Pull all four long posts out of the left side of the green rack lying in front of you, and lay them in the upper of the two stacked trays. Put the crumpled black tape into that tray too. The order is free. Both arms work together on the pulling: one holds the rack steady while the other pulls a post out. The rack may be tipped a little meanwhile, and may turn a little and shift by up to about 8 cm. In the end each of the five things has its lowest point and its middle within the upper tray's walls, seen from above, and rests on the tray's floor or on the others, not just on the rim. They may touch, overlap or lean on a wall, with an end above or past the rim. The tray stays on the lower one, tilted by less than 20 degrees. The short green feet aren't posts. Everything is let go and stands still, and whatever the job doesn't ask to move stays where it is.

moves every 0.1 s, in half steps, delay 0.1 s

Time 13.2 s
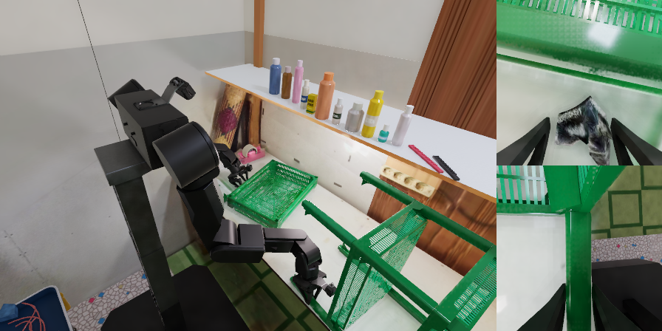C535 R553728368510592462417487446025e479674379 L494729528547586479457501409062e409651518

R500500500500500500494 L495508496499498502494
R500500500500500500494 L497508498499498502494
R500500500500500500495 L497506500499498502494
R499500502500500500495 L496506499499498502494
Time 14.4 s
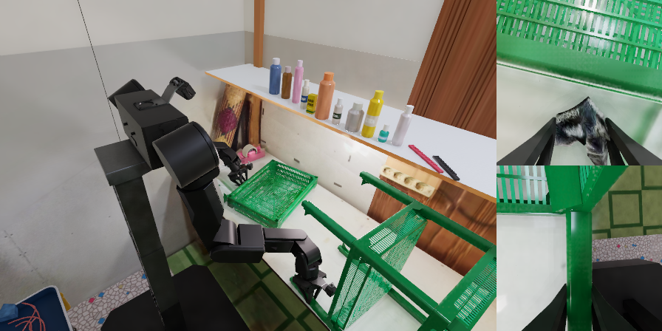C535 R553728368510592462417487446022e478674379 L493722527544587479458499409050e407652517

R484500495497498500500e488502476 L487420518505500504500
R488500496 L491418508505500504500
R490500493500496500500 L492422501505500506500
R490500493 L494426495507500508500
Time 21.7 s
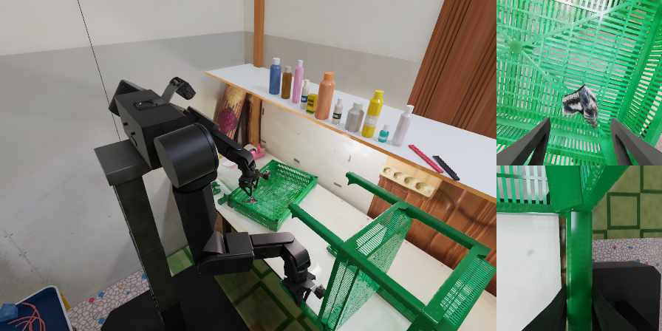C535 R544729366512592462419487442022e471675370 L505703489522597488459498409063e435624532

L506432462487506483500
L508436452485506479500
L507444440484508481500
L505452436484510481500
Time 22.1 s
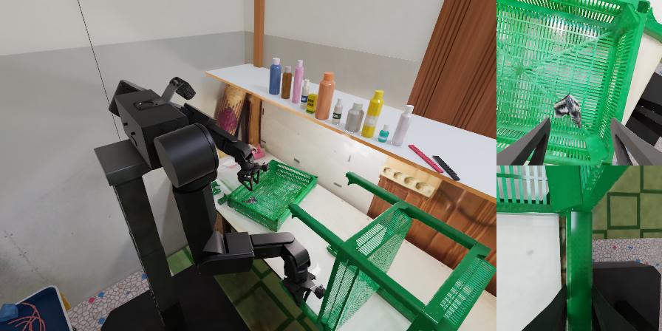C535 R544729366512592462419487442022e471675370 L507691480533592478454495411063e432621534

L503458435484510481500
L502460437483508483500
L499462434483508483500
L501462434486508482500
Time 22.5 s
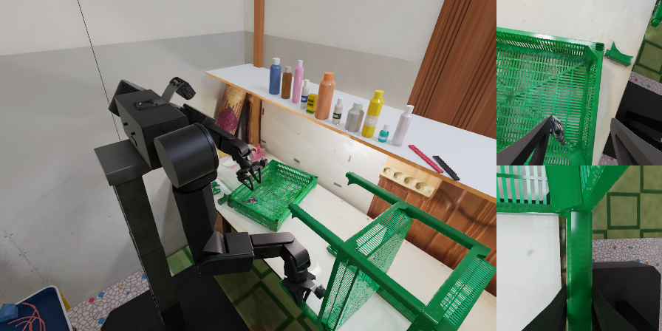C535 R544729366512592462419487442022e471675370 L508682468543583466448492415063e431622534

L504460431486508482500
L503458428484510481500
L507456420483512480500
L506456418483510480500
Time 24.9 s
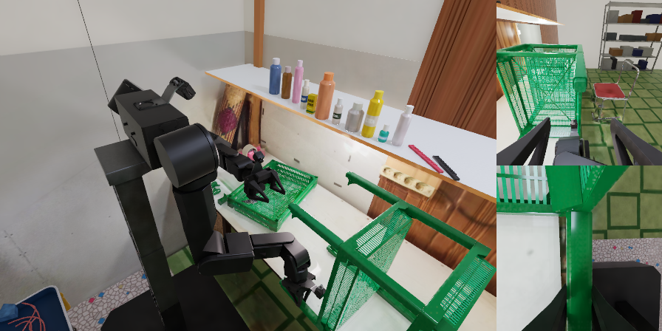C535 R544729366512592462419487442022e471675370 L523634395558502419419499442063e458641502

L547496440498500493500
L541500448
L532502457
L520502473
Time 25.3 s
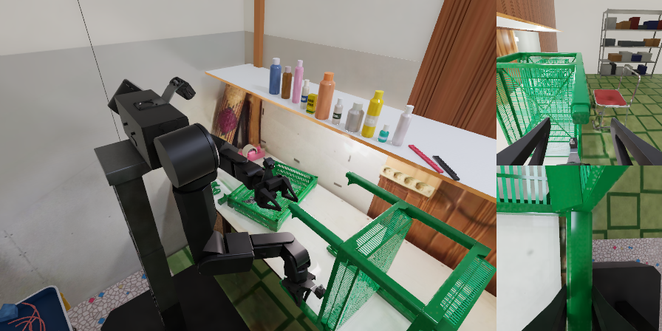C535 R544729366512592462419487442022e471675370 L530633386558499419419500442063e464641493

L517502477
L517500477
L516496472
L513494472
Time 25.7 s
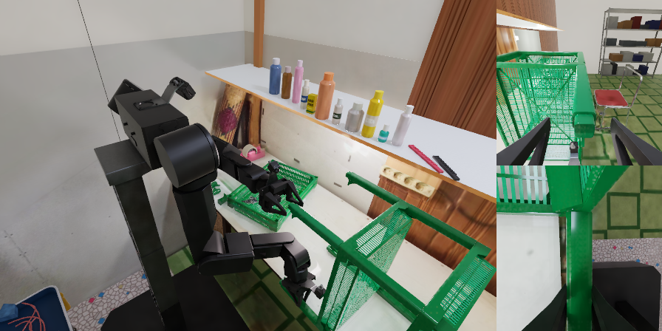C535 R544729366512592462419487442022e471675370 L533634383559500419419499441063e467640490

L514496478
L513498479
L511498478
L511496478e519486484
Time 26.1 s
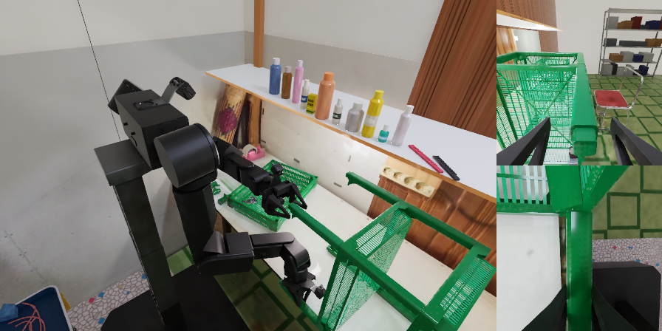C535 R544729366512592462419487442022e471675370 L535634381559500419419499441063e469639487

L507496483e517486487
L504496488
L503496490
L503498490
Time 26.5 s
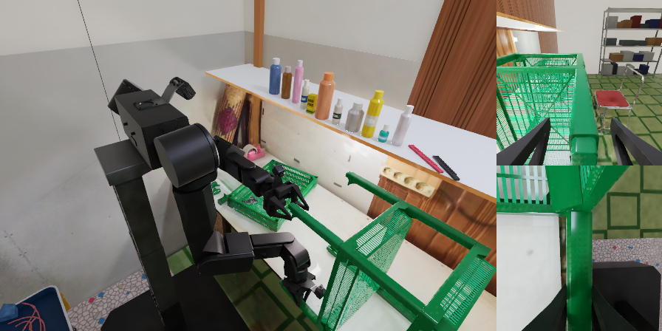C535 R544729366512592462419487442022e471675370 L536634380559500419419501441063e470638486

L501496488
L500496490
L499496492
hold
hold
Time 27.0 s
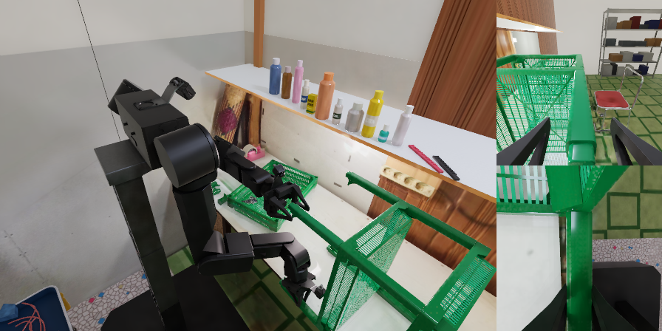C535 R544729366512592462419487442022e471675370 L536633379558499419419501442063e471638485

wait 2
R500500500500498500490 L500500500498500499460
L500500500498500499460
L500502500500500500460
L500500500500500500471
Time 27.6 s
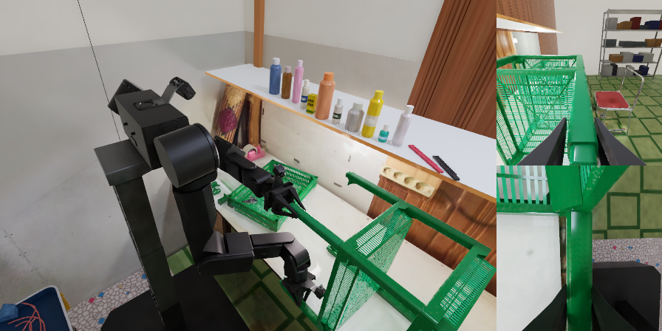C535 R544729366512592462419487442022e471675369 L536633379558499419419501442021e471638485

L500500500500500500480
L500500500500500500480
L500500500500500500480
R488500513 L501514498505500504490
R477502528 L501528498511500508490
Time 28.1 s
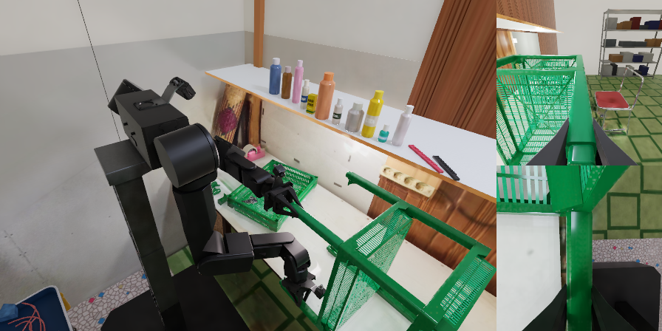C535 R544728366513592462420487442022e471675370 L536633379558499419419501442020e471638485

R470502545 L501542498516500512490
R462504559 L502558501519500514490
R457506568505500504490 L504570505520500517490
R454512573508500506490 L502580504520500517490
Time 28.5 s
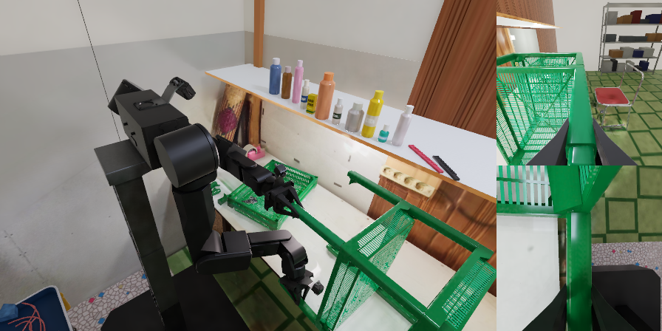C535 R543726367515589457419486443022e469675371 L536632377558503418418502442020e473636484

R453516577511498508490 L502590507521498518490
R455520574513496509490 L501592508521498518490
R453522580514496508490 L503592510520498517490
R450524585514498508490 L503594512518498516490
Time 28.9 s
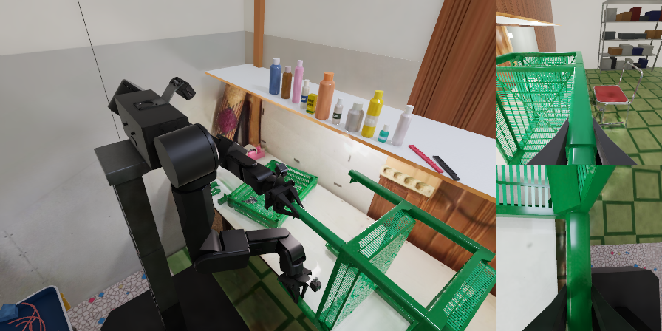C535 R542725367516588455419486444021e467675372 L536631376557505418418502443020e474635484

R449524589516498509490 L503594512517496517490
R448524591517496510490 L503596512519496519490
R450524588516496512490 L503596512517496517490
R471512543506500505490 L501566513511498513490
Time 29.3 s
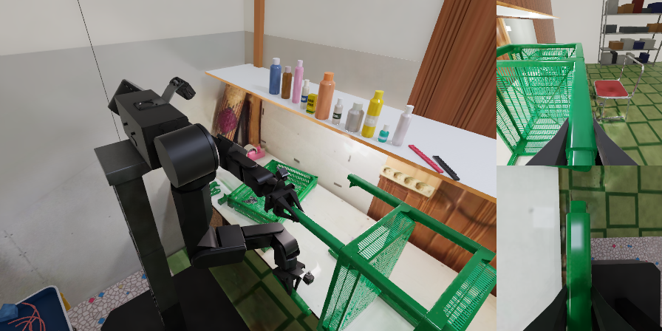C535 R534728380512592463420487441021e465675376 L536635376557510419418502443020e474635484

R492502507 L501566513511498513490
R492502507 L501566513511498513490
R492502507 L502566514511498513490
R492502507 L502566514511498513490
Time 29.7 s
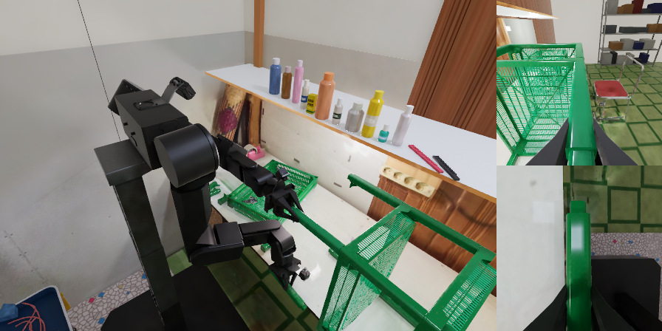C535 R535728380513591461420487441021e463675378 L536635376557509418418502443020e474635484

R494502505 L502566514512496511490
R494502505 L502566514512496511490
R495502506 L502566514512498511490
R495502506 L501566513512498511490
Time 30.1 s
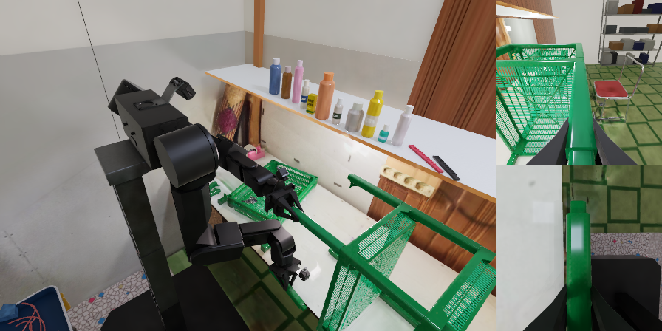C535 R534728380513591461420487442021e463675378 L536635376557509418418502443020e474635484

R497502508 L502566514512498511490
R499500504 L502566514512496511490
L502566514512496511490
L502566514512498511490
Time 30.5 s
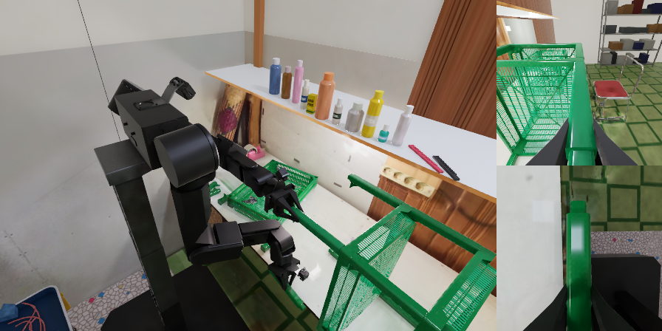C535 R534729381512592462420486442021e463675379 L536635376557509419418502443020e474635484

L501566513512498511490
L501566513512498511490
L502566514512498511490
L502566514512496511490
R507486510508486493490 L502562514510496510490
R515472523513474485490 L501556513508498509490
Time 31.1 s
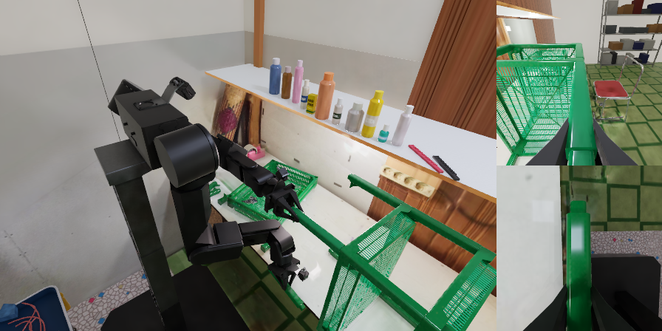C535 R535728381515592464421489439021e461675377 L536635376557509419418502443020e474635484

R514462528517470480490 L501552513506498509490
R525454543521468478490e485498449 L501548513504498508490
R532446561523466479490e500498450 L501546513504498505490
R543436574521456475490 L501542513504498505490
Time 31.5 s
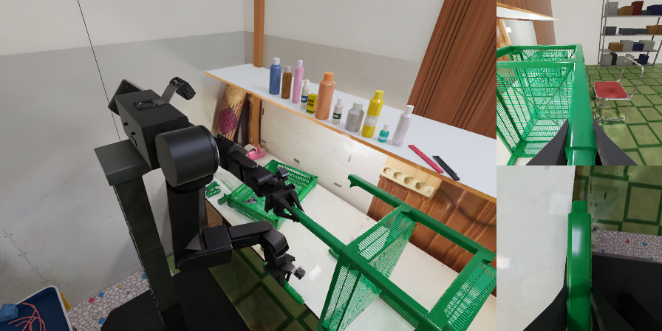C535 R531726382524594477431500428021e454675370 L536635376557508418418502443020e474635484

R547428602526454475490 L499538514502498507490
R549418626529452477490 L499534514502498504490
R555424620525462479490e547502487 L499534514
R530446567516476485480e538500476 L499532514502498504490
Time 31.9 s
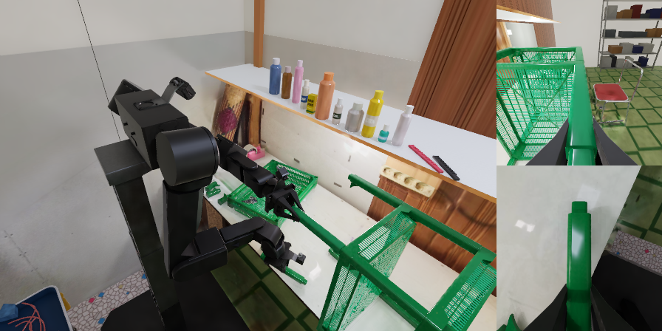C535 R537715402538593502452521415021e454674364 L536634376557506418418502443020e473635484

R501476536510468493480 L499528514500498503490
R490474547514466495480 L499524514499498502490
R494464565516466495490 L499520514
R498462563516466492490 L498516513499498502490
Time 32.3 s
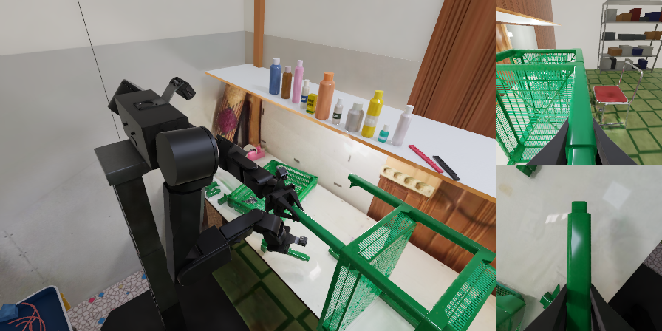C535 R536710412538590519472531409021e458674361 L536634376557504418418501443020e473636484

R501464560516466492490 L498510513497498500490
R498466560515466493490e533496475 L498508513496496499490
R498466560515466493490e538496476 L498504513
R499464562516464492490 L496504512498496499490e493504510
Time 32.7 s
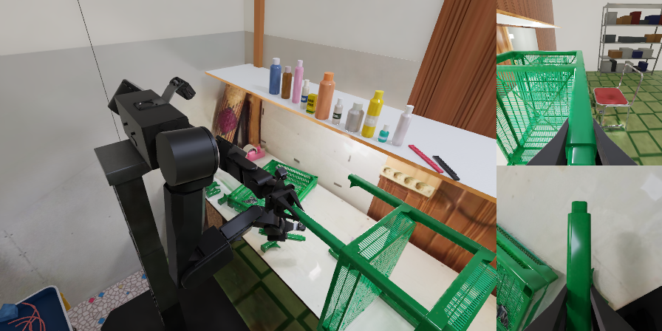C535 R533705425534586538494543410021e461674359 L536634376558502419419501442020e472637483

R501462566518466493490 L493502512497496498490
R501470566512466494490 L492502511497496498490
R499478566508468493490 L492500511497494498490
R497488568504470495490 L490498510497494498490
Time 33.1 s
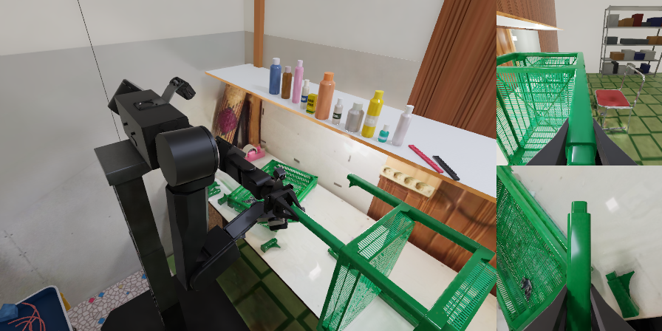C535 R533698439527579555517553417021e468674360 L536634376560500420420501440020e472638483

R490500567501470498490 L487498511498496499490
R490504567498470499490 L487500511498496499490
R491506566496470499490 L488500509498494499490
R493508567496472499490 L487500508497494500490
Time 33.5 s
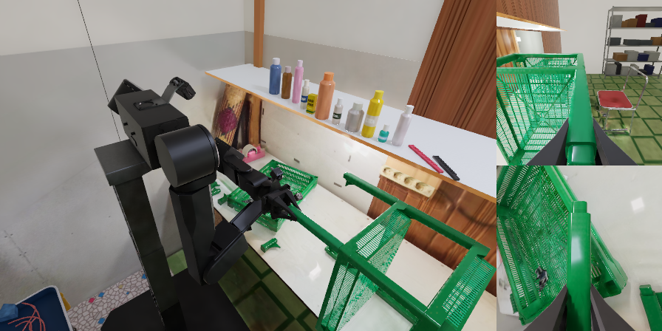C535 R530696454516578561533554423021e476674366 L534633376562500422422501438020e471639483

R493510567496472499490 L487500508498494499490
R489510566496472499490 L487500508
R487510568496472499490 L487500508497494500490
R486510569494472501490 L487500508498494499490
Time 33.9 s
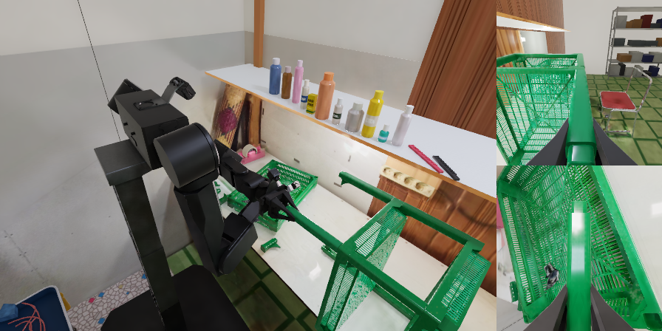C535 R529697467506579562549552430021e485672374 L533633376565500424424501435020e470641482

R484508575496472502490 L487500508498494499490e491506506
R483512577496472499490 L487500508
R484520573492472497490 L488498509500496500490
R486542557486476492490 L490498510
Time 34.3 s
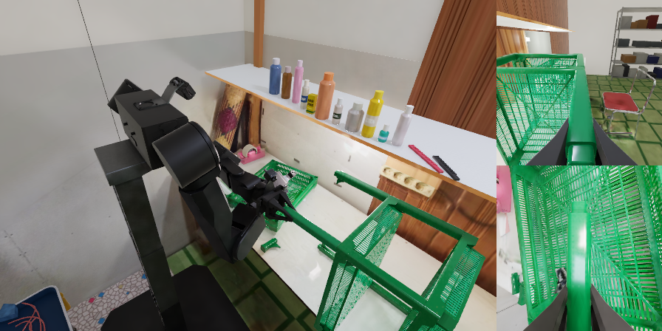C535 R526697482495580560562549439021e493670383 L531633376568500426426501432020e469642481

R490558547481480486490 L493500510
R493570522479486482490 L494502508
R494566508480492483490 L496502509
R497558498482494484490 L496500509
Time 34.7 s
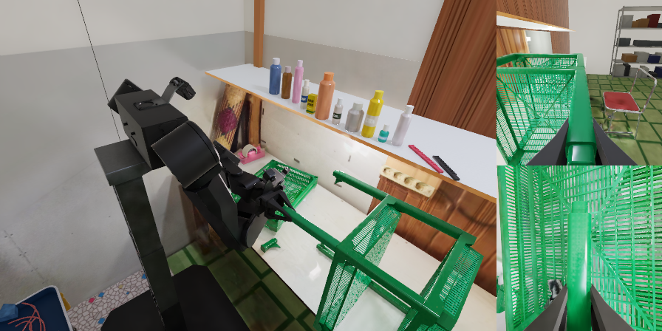C535 R525707488500586551573535441021e498667390 L531633376568500427427501432020e469642481

R496536499489496492490 L497502508
R499524504493496492490 L498502506
R505522504493496490490e518490509
R500526500490496490490e517490510
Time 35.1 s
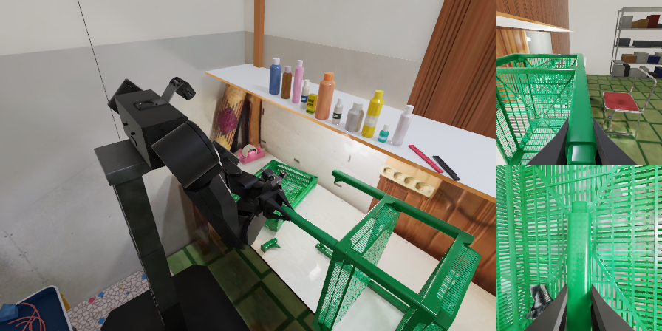C535 R525713489504589546575527440021e498667392 L530633376568499426426501432020e468643482

R502524497490496493490
R505524494492498494490
R509522494492498491490
R504520498493498492490
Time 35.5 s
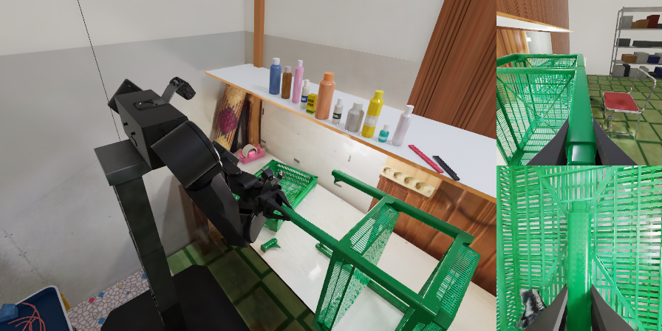C535 R524717488507590542577522440021e499666394 L530633376568499426426501432020e468643482

R503518500493498492490
R500516497494498495490
R499516494
R500514493
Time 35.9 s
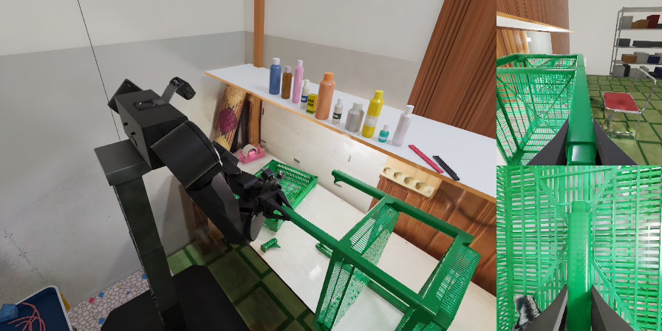C535 R525717489510590542578519440021e500665395 L530633376568499426426501432020e468643482

R499514492
R499514492
R499514492
R499514492
R500510493
R500510493
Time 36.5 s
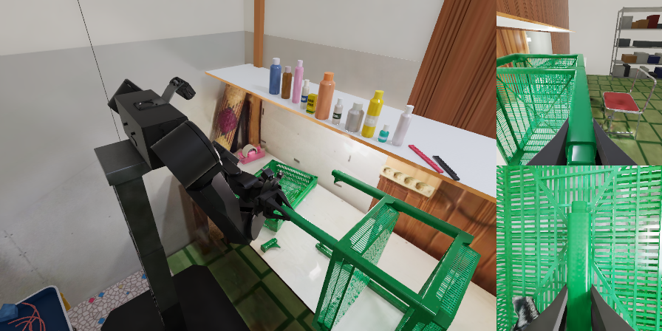C535 R525717490510590542578518441021e500665395 L530633376568499426426501432020e468643482

R500508493
R500508493497500500523 L502500501500498500532
R500508493497500500523 L502500501500498500532
R501506496499500502521 L500500497500500500528
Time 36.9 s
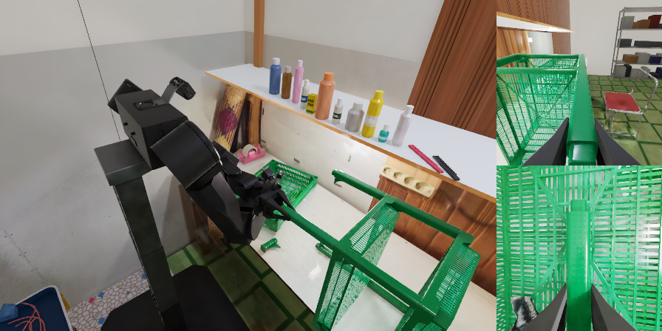C535 R525719488510591539578517440039e500665395 L530634377569499428428501431044e468643482

R500492503 L496498492500502500508
R501490506 L498498493
R499492504 L498498493
R499494504 L498498493
R500466500512504511500 L483498510
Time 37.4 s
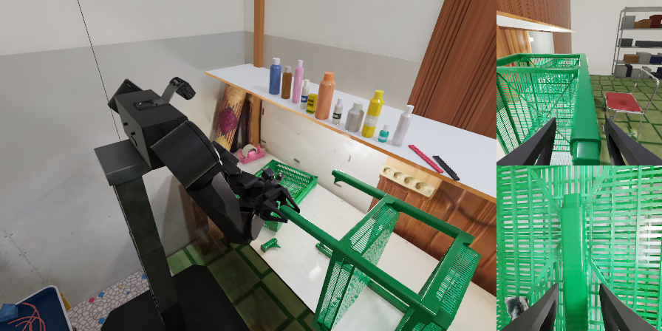C535 R525719489510591540578518440043e500665394 L530634377569499428428501431051e467643483

R498440496521508523500 L470498527
R506422492528512526500 L460498540
R512422487527514525500 L462504544
R521432475526516522500 L462500542
